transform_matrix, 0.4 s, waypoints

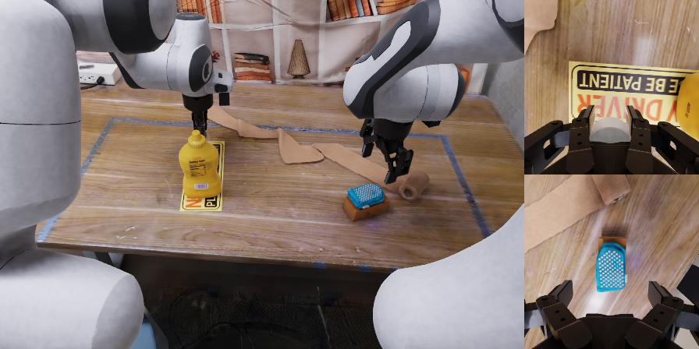R 460 -244 148, 0 0 -100, -91 -42 0, 85. L 623 186 72, 0 0 -100, -99 -15 0, 37. Camera -177 -2 731, 71 2 -70, 5 -100 3
right matrix: 0.416 -0.909 0.001 0.460 -0.909 -0.416 0.004 -0.244 -0.003 -0.002 -1.000 0.148; gripper: 0.085
left matrix: 0.150 -0.989 -0.002 0.623 -0.989 -0.150 -0.001 0.186 0.001 0.002 -1.000 0.072; gripper: 0.037

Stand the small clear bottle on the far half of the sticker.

left matrix: 0.153 -0.988 0.001 0.623 -0.988 -0.153 -0.002 0.182 0.002 -0.001 -1.000 0.046; gripper: 0.000
